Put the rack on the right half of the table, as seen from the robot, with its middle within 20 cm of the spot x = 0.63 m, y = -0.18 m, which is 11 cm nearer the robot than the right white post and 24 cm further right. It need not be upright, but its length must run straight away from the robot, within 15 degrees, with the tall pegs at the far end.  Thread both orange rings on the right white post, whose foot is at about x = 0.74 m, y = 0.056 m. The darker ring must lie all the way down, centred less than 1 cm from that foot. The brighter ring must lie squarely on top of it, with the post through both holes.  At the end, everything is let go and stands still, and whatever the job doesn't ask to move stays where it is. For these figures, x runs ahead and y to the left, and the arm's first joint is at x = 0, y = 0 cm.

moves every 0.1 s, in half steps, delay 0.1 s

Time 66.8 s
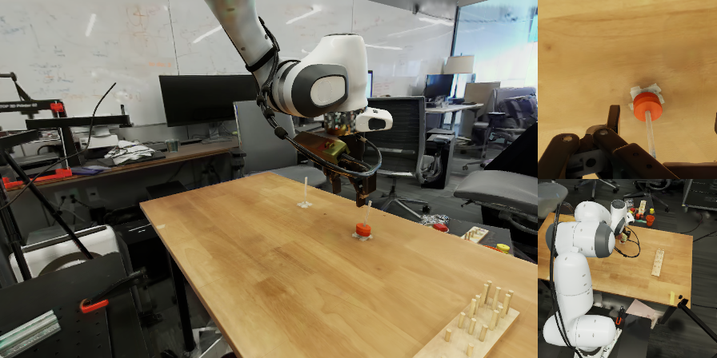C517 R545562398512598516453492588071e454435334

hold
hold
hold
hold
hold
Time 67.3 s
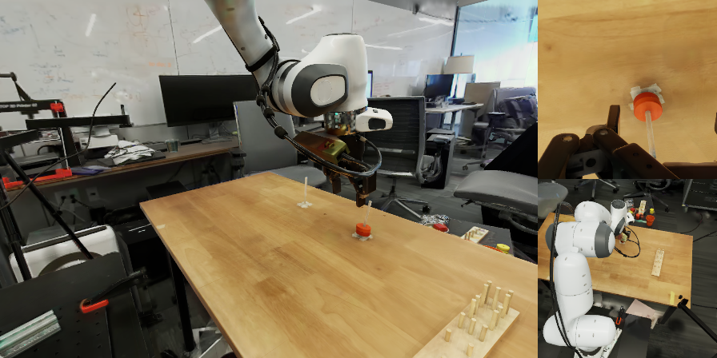C517 R545562398512598516453492588071e454435334

done
